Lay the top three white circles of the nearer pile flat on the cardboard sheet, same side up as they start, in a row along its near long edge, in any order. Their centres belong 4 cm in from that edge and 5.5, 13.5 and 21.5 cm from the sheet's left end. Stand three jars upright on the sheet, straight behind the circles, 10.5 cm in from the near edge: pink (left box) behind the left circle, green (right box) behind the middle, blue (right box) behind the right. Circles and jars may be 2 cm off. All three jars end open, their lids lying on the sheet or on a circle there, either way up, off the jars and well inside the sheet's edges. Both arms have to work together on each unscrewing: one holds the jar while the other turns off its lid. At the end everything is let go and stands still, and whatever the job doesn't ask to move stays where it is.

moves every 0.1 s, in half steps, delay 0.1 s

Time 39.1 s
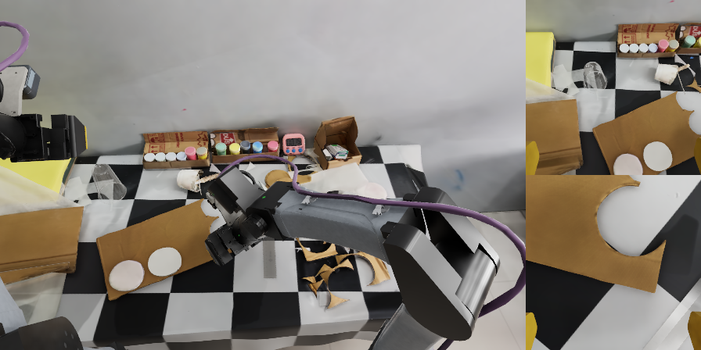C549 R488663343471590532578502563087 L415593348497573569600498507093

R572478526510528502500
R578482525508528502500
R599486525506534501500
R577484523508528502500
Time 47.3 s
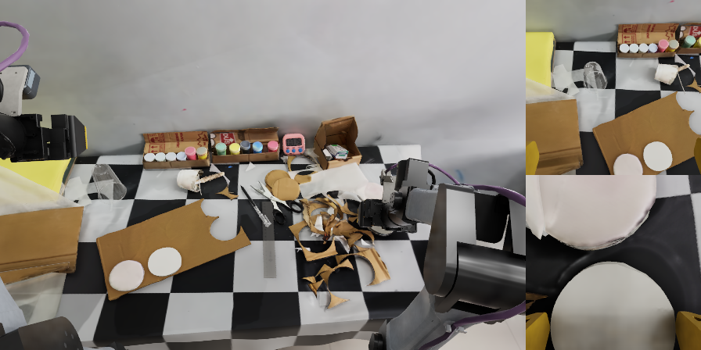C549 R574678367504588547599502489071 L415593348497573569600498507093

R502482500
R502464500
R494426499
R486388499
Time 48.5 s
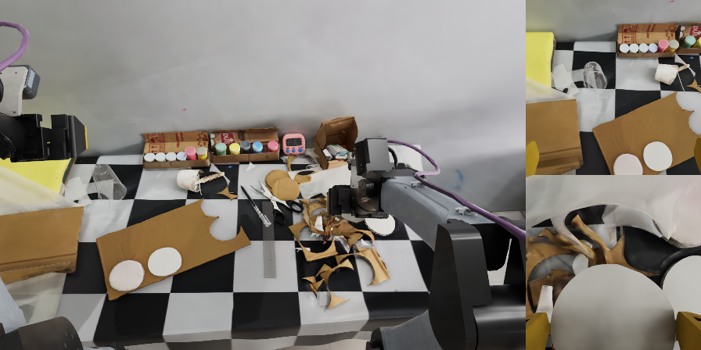C549 R551663366500588547600502496071 L415593348497573569600498507093

R433490469500518498490
R433492469500520498490
R436492472500520498490
R436492476501520496490
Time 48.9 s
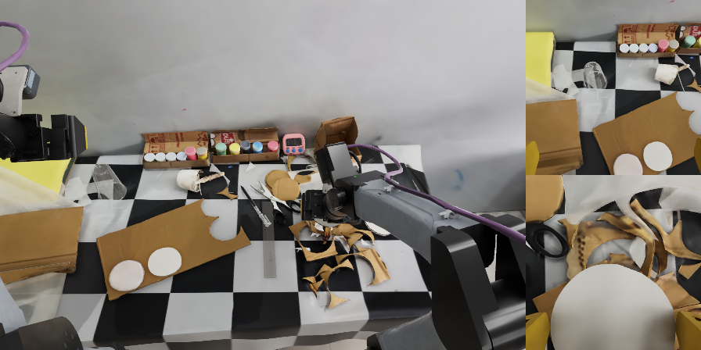C549 R536663362500588547600502496071 L415593348497573569600498507093

R435492480499520496490
R434490486501520496490
R432482492503520497490
R432482492505520497490
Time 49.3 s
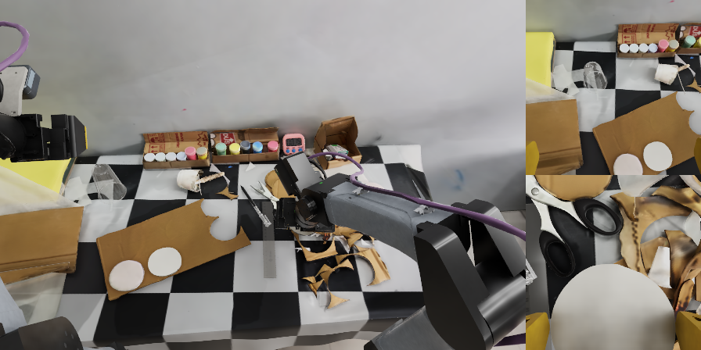C549 R522665358501589545600502495071 L415593348497573569600498507093

R431484489503520497490
R431486487503518495490
R433486488503518495490
R433484488503518495490
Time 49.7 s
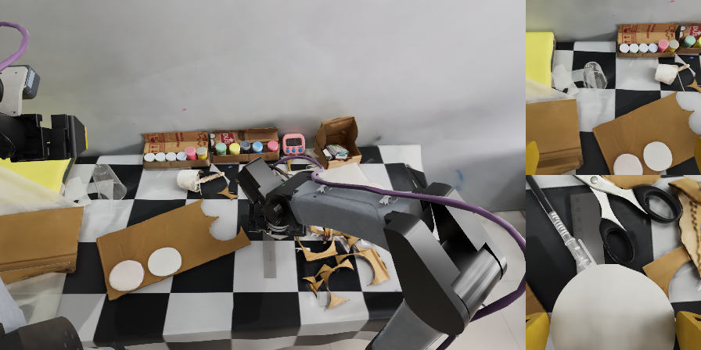C549 R507665356501589545600502493071 L415593348497573569600498507093

R435484488503518495490
R435484488504516493490
R435486486504516493490
R436488484504516493490
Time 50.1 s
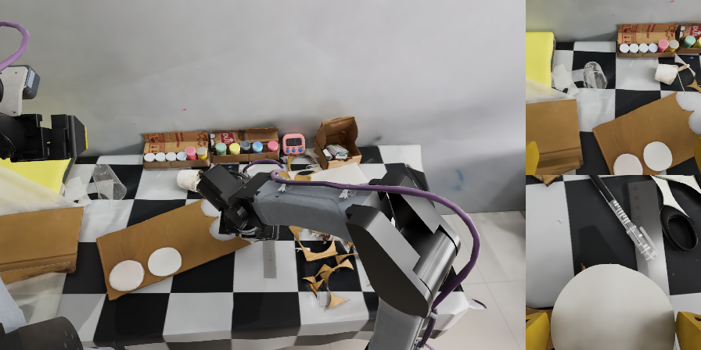C549 R492665354501589546600503491071 L415593348497573569600498507093

R438490485504516493490
R438490485504514491490
R438490485504514491490
R440496485504514489490
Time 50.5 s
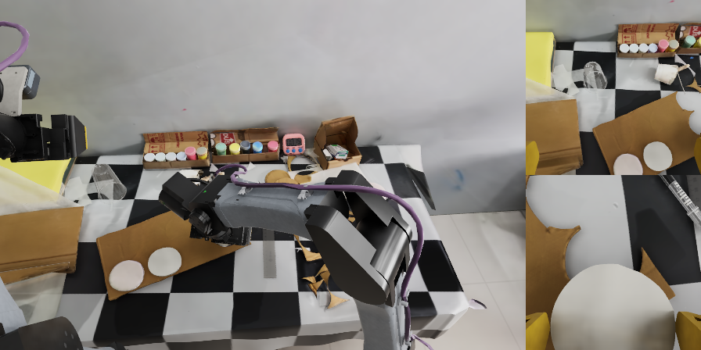C549 R477666351501589546599504489071 L415593348497573569600498507093

R442504483504514489490
R450510485503512488490
R478506489503512488490
R497514495504512489490
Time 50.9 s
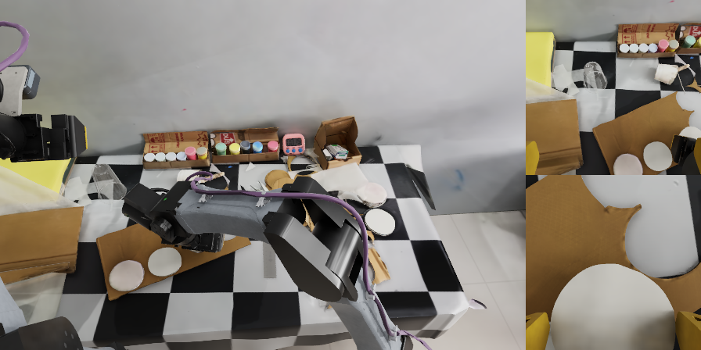C549 R463669349502589546599504488071 L415593348497573569600498507093

R509518498504510489490
R506524499504508489490
R502522500506506489490
R502516502508506491490
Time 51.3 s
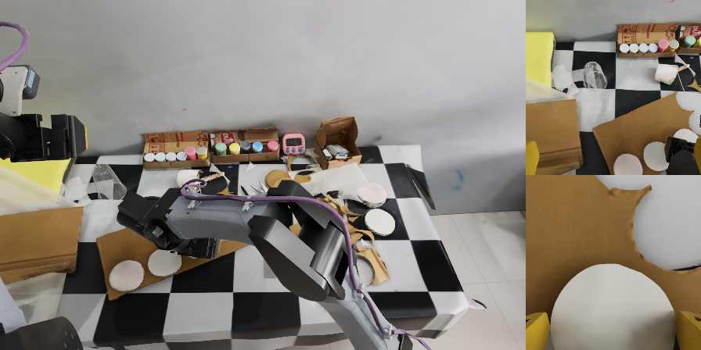C549 R462674348505590544599501486071 L415593348497573569600498507093

R501510506509506496490
R502506509509506496490
R504506509509506496490
R509512506508506493490
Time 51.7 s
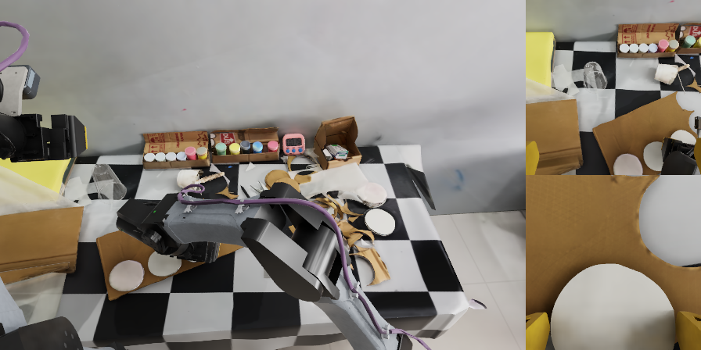C549 R461676347506590544599501486071 L415593348497573569600498507093

R511516504508506493490
R513516505506506493490
R516512503506506491490
R518510502506506491490
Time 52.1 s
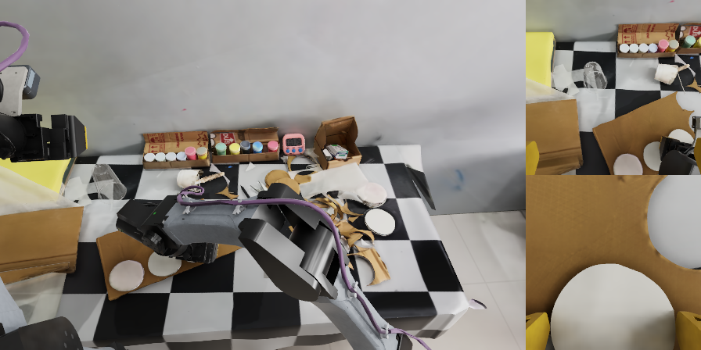C549 R460678348504589545599502485071 L415593348497573569600498507093

R518508502506506491490
R518506502506506491490
R520506502506506491490
R518506500504504491490
